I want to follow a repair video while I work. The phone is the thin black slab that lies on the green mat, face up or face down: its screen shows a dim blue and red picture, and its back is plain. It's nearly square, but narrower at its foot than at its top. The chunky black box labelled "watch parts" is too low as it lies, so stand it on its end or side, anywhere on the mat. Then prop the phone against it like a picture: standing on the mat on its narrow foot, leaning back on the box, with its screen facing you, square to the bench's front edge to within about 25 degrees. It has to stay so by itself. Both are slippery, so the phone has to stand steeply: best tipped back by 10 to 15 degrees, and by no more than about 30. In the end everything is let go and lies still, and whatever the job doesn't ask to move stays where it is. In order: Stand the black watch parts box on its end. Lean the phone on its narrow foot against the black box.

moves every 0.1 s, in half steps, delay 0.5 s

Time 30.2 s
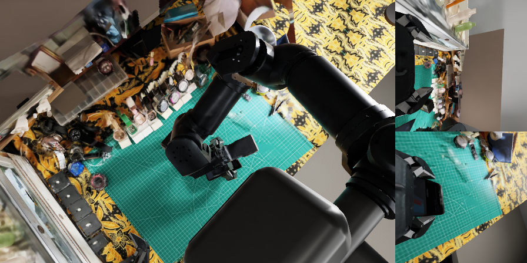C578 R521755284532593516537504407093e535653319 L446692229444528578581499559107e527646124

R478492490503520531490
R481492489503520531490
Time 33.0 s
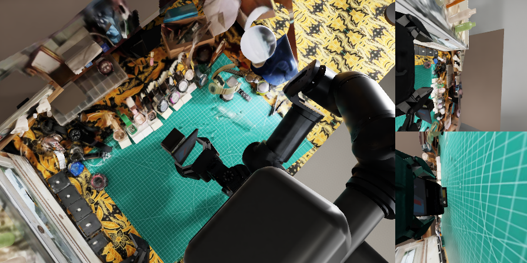C578 R487749290434557550436494423093e575674310 L446692229444528578581499559107e527646124

R497496498
R497496498
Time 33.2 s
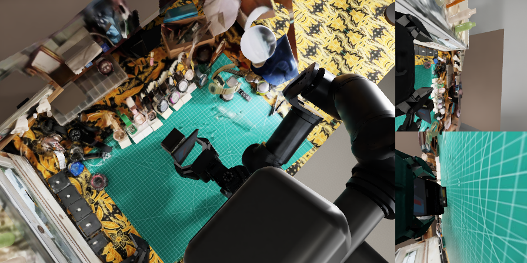C578 R487750290434556551435493424093e575675309 L446692229444528578581499559107e527646124

R497496498
R497498498
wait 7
R495506504500500500504
R490510508
R491512509
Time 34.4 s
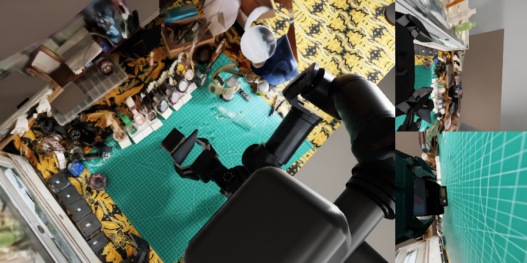C578 R486749289434556550435492424093e575675309 L446692229444528578581499559107e527646124

R493512507
R494514505
R498516503
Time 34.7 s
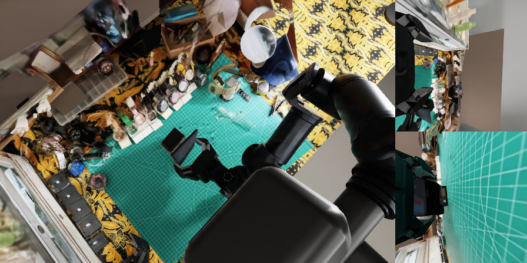C578 R486749289434556550435492424093e575675309 L446692229444528578581499559107e527646124

R499516502
R500510500
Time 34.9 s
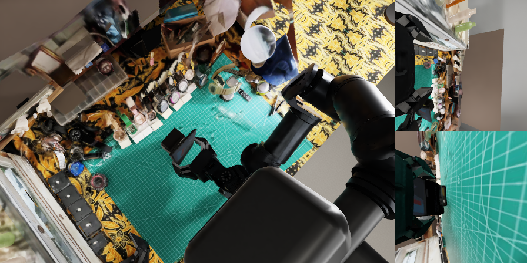C578 R485750290434556550436492424093e574676309 L446692229444528578581499559107e527646124

R500504500
hold
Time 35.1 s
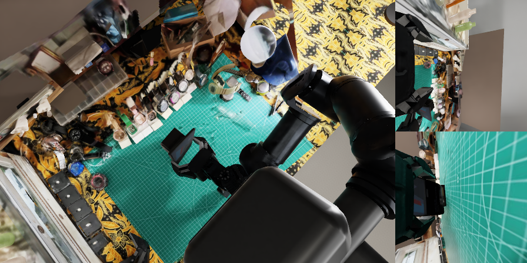C578 R484752291434555550436492424093e574676308 L446692229444528578581499559107e527646124

hold
hold
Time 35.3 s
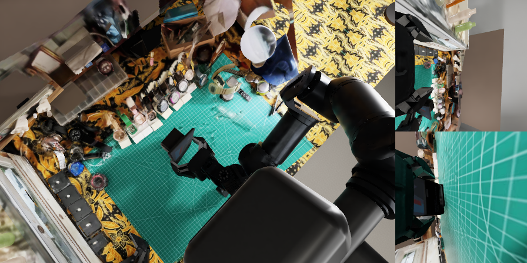C578 R484753291434555550436492424093e573676308 L446692229444528578581499559107e527646124

hold
R503502500500500500514
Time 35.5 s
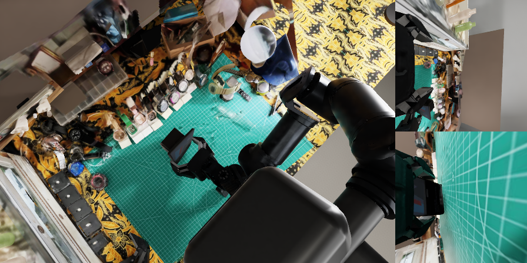C578 R484754291434555550436492424093e573677307 L446692229444528578581499559107e527646124

R503502500500500500514
R503502500500500500511
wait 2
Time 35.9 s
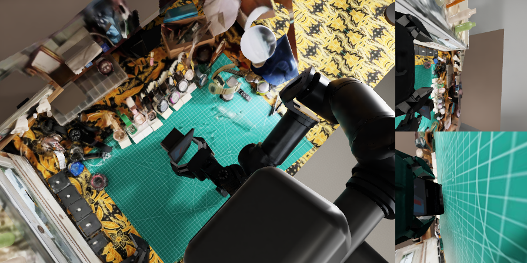C578 R484754291434556550435492424093e573677307 L446692229444528578581499559107e527646124

hold
hold
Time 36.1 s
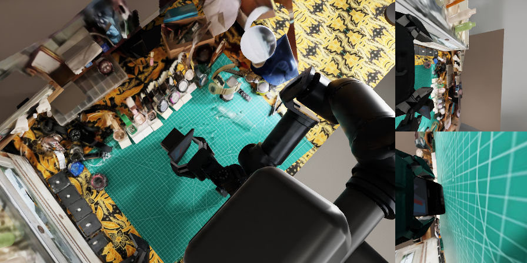C578 R484754291434555550435491424099e573677307 L446692229444528578581499559107e527646124

R529480479
R556458458
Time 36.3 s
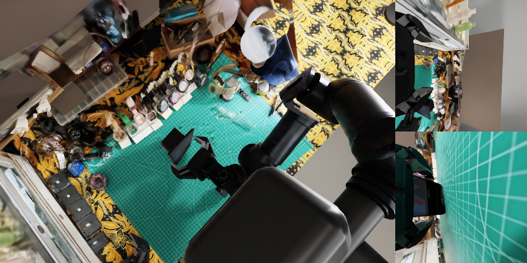C578 R484754291434555550435491424106e573677307 L446692229444528578581499559107e527646124

R571450444
R569450446
R543472467
R516494487
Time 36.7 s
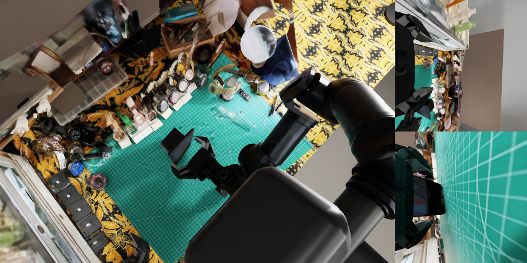C578 R484753291434555551435491425106e574677307 L446692229444528578581499559107e527646124

hold
hold
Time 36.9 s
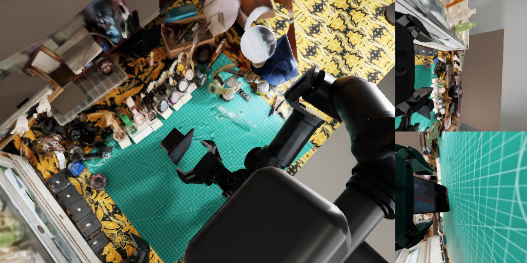C578 R490748286434555551435492425106e577676308 L446692229444528578581499559107e527646124

hold
hold
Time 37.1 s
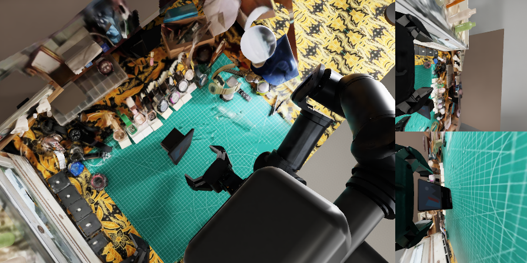C578 R496743282434555551435491424106e580675309 L446692229444528578581499559107e527646124

hold
hold
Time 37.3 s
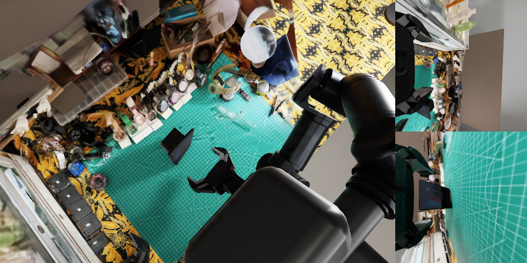C578 R497743281434555550435491424106e581674309 L446692229444528578581499559107e527646124

hold
hold
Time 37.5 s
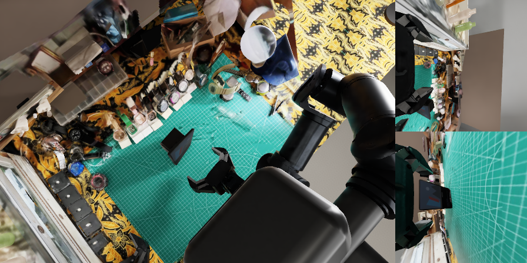C578 R497743281434555550435491424106e581674309 L446692229444528578581499559107e527646124

hold
hold
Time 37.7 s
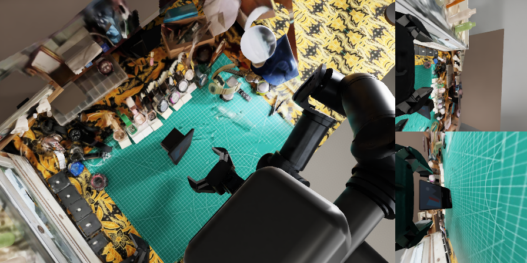C578 R497743281434556550435491424106e581674309 L446692229444528578581499559107e527646124

hold
hold
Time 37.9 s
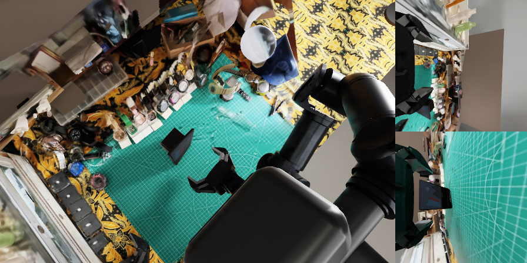C578 R497743281434556550435491424106e581674309 L446692229444528578581499559107e527646124

hold
hold
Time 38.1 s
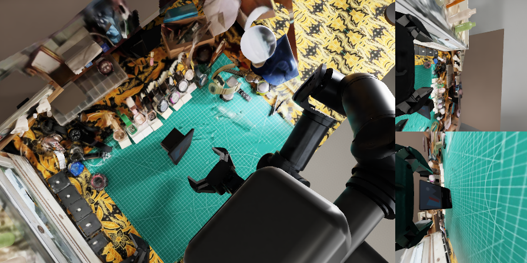C578 R497743281434556550435491424106e581674309 L446692229444528578581499559107e527646124

done
